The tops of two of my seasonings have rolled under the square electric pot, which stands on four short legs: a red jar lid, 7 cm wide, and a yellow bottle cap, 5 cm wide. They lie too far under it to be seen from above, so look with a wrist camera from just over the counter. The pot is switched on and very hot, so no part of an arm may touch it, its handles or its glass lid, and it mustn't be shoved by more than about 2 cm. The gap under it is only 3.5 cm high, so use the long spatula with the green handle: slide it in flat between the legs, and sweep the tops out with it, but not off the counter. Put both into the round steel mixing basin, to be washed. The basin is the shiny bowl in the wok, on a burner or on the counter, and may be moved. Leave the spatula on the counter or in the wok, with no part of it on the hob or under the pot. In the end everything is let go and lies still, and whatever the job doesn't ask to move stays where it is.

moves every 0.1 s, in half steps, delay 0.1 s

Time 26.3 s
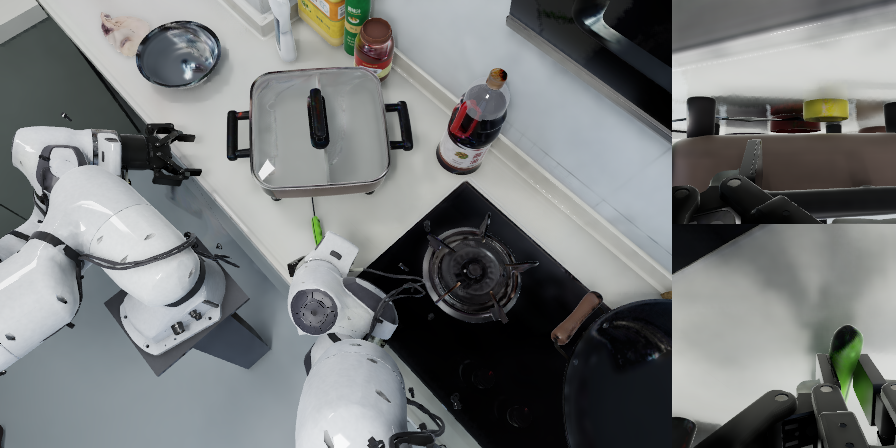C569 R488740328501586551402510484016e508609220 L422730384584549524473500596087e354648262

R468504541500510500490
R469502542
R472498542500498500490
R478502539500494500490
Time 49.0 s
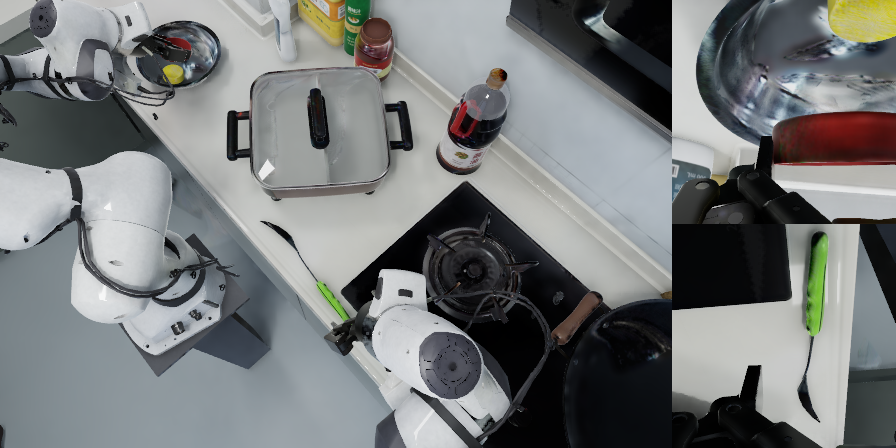C569 R505706290475591533420500440087e570582191 L402722454535578552417501555075e355614330

L508516529
L501510520
L493512513
L501514517
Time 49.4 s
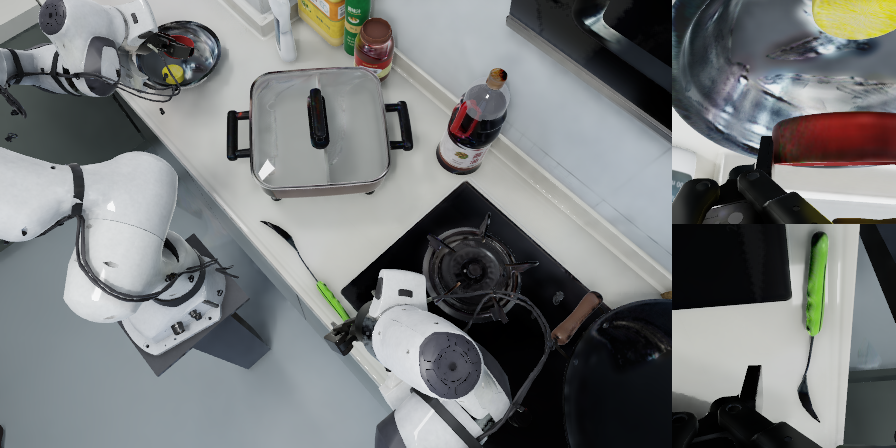C569 R505706290475591533420500440087e570582191 L402725459534578553416500554075e356616337

L506512520
L501508517
L498508514
L501510514
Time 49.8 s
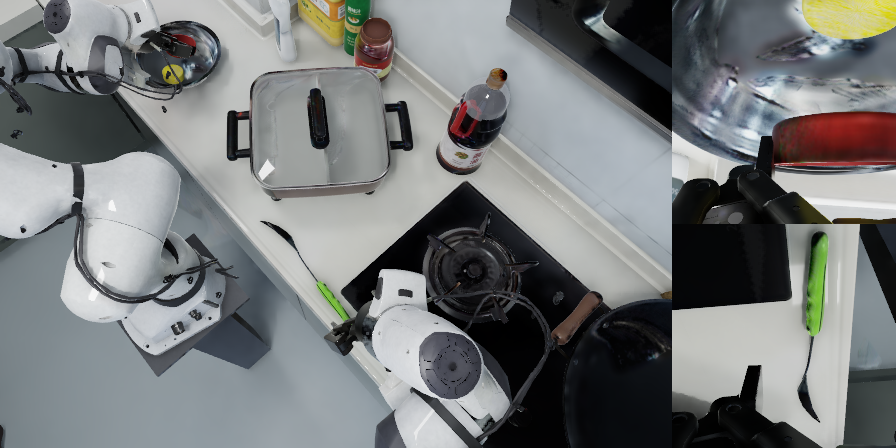C569 R505706290475591533420500440087e570582191 L402727462535578553416500554075e356618340

L503510514501498501490e509502519
L502506510e509498517
L500500506
hold
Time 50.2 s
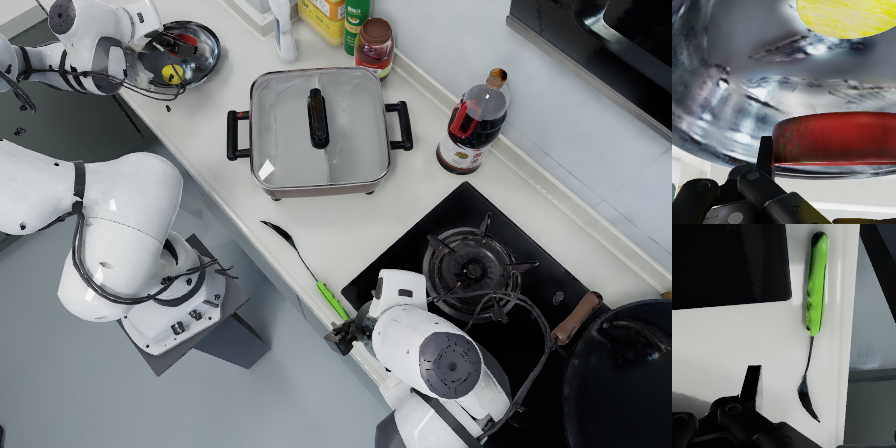C569 R505706290475591533420500440087e570582191 L403729464534578553416500554075e357619342

hold
hold
hold
L501508501504502496490
L501516501508500494490
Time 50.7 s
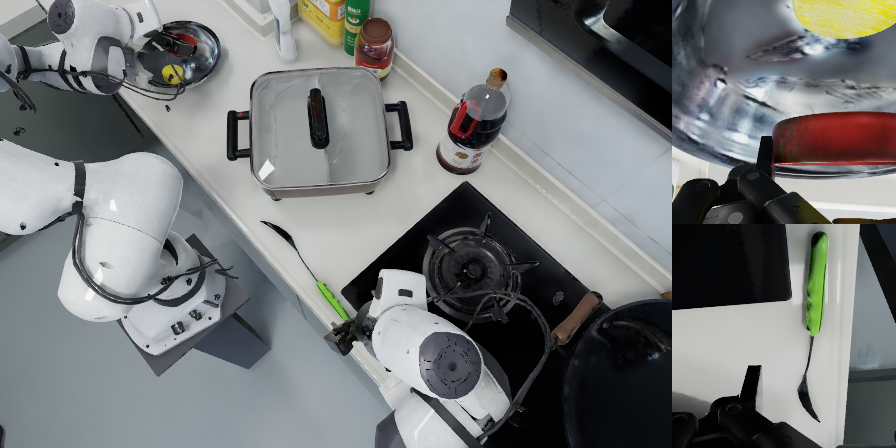C569 R505706290475591533420500440087e570582191 L402729464534577553416500554075e356620342

L500520503511500491490
L499514501508500497490
L502508504506502497490
L499510504508500497490
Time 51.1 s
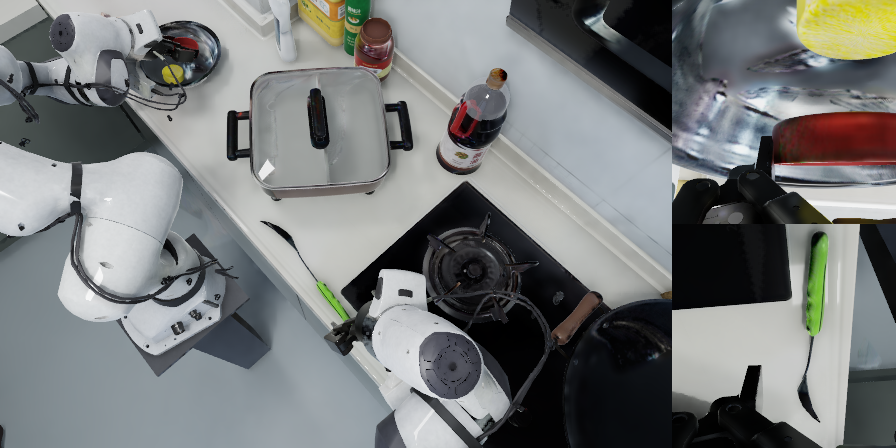C569 R505706290475591533420500440087e570582191 L403732464537573557416500554075e353625342

L499516504510500495490
L499518501510500495490
L500508503
hold
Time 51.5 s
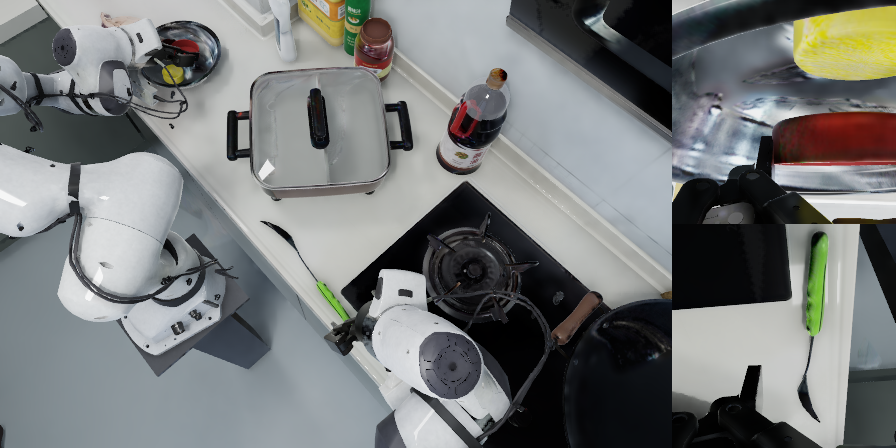C569 R505706290475591533420500440087e570582191 L402735464539569561416500554075e352629342

hold
hold
hold
L500500500500500500514
L500500500500500500513
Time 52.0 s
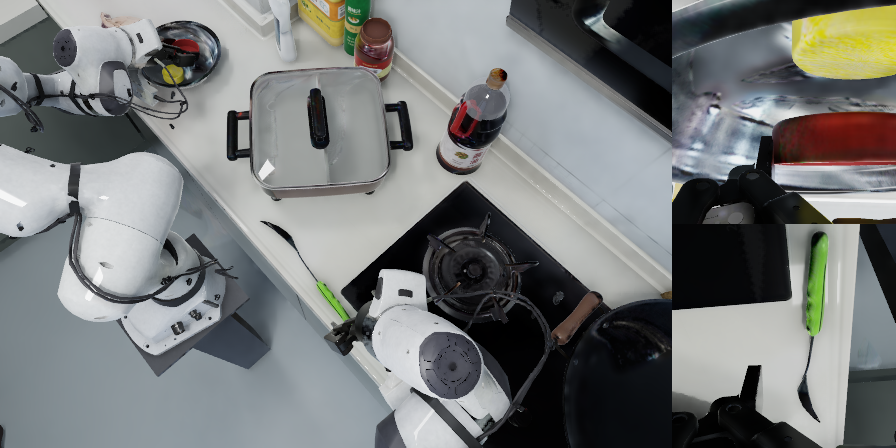C569 R505706290475591533420500440087e570582191 L402735465539568562416500554075e352630342

L500500500500500500513
L500500500500500500507
hold
hold
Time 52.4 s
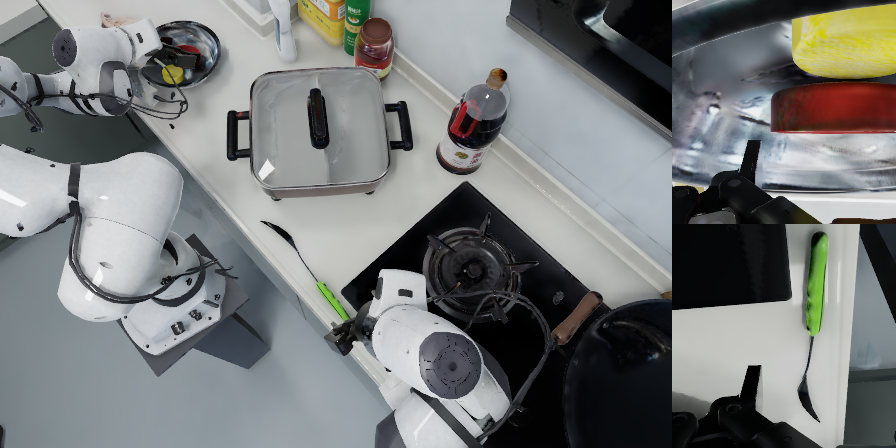C569 R505706290475591533420500440087e570582191 L402735465539568562416500554087e351629341

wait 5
L494458492497500500500
L488416481496500502500
L474394460484502512500
L469406445472504518500
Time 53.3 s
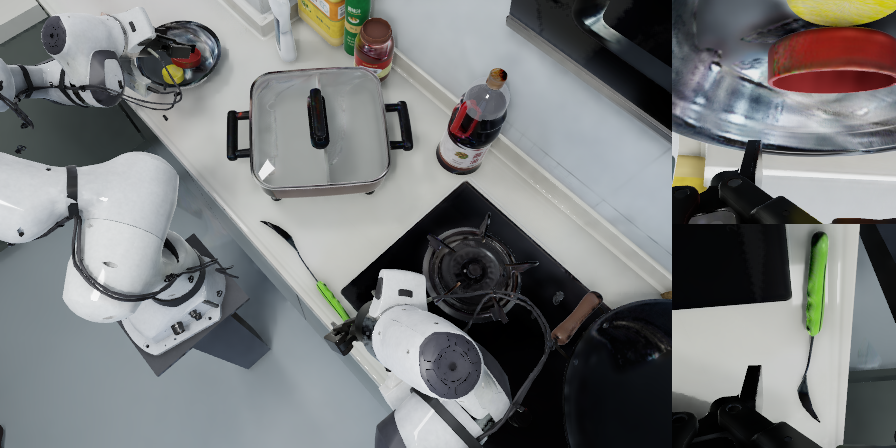C569 R505706290475591533420500440087e570582191 L401724463538570560416499554087e351624336

L475412447468506520500
L475410450468506520500
L469416445467506521500
L471414443465506520500
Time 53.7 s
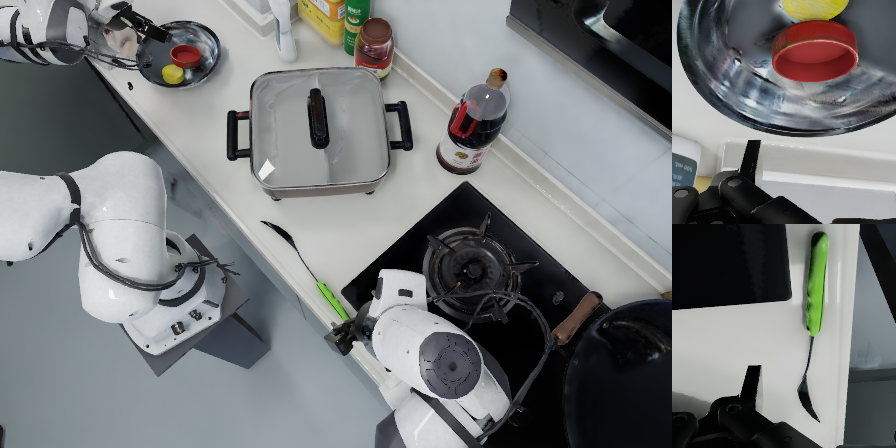C569 R505706290475591533420500440087e570582191 L394706453527587542418499557087e357608321

L484446467479504511500
L497482489493502502500
L508512500
L506506500
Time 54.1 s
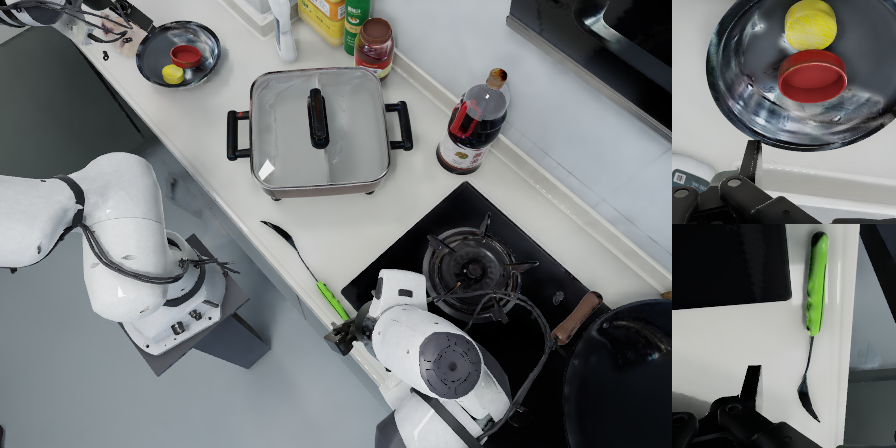C569 R505706290475591533420500440087e570582191 L391698447522593530419500558087e362601316

L501496501
hold
hold
hold
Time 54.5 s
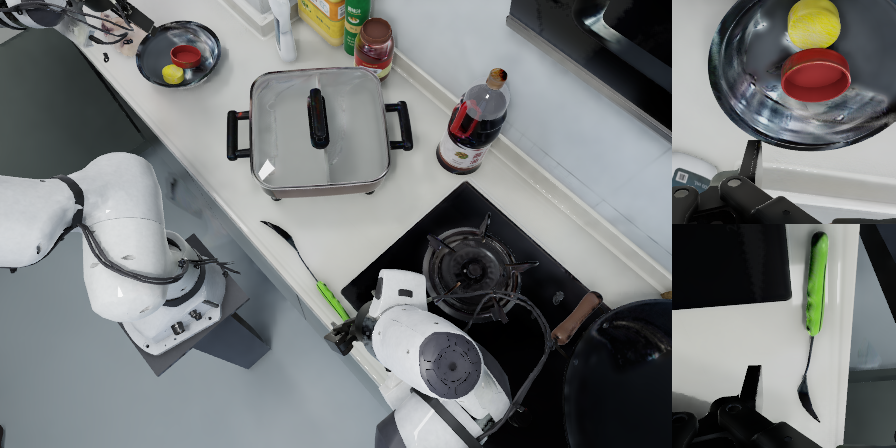C569 R505706290475591533420500440087e570582191 L391698447522593530419500558087e362601316

hold
hold
hold
hold
